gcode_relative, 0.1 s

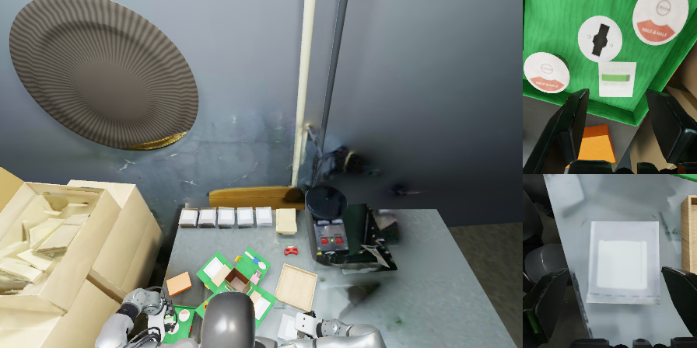R 92 -191 79, 13 58 -80, 94 -33 -8, 81. L 166 292 48, -4 1 -100, -20 98 2, 48. Camera -50 -46 1071, 66 -4 -75, -4 -100 1

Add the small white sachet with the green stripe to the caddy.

T1 G91 G1 X1.6 Y0.5 Z8.4 A5.0 B-0.5 C-0.1 S81.7
T2 G91 G1 X0.0 Y0.0 Z0.0 A0.0 B0.0 C0.0 S48.4
